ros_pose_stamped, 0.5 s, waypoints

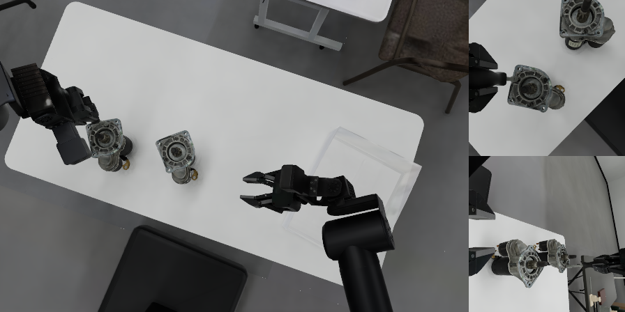R 452 -121 285, -26 82 -50, 96 21 -17, 34. L 473 288 302, 4 -3 -100, -72 70 -5, 23. Camera 430 -98 1156, 9 4 -99, 36 -93 0
right_pose: {position: {x: 0.4517, y: -0.1212, z: 0.2852}, orientation: {x: -0.577, y: -0.647, z: -0.253, w: 0.430}}
right_gripper: {position: 0.0345}
left_pose: {position: {x: 0.4727, y: 0.2876, z: 0.3020}, orientation: {x: -0.389, y: 0.921, z: -0.021, w: 0.012}}
left_gripper: {position: 0.0231}

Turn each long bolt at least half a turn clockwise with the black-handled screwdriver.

right_pose: {position: {x: 0.4523, y: -0.1215, z: 0.2853}, orientation: {x: -0.578, y: -0.647, z: -0.253, w: 0.429}}
right_gripper: {position: 0.0350}
left_pose: {position: {x: 0.4675, y: 0.2892, z: 0.3007}, orientation: {x: -0.427, y: 0.904, z: -0.024, w: 0.008}}
left_gripper: {position: 0.0000}
